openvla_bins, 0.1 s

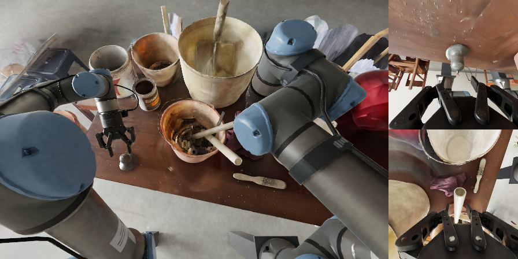R 182 -38 604, 2 43 90, -3 90 -43, 46. L -294 96 722, 15 96 23, 98 -18 10, 67. Camera 790, 0 -43 -90

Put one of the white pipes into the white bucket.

128 128 129 127 128 128 18 128 128 128 128 128 128 195
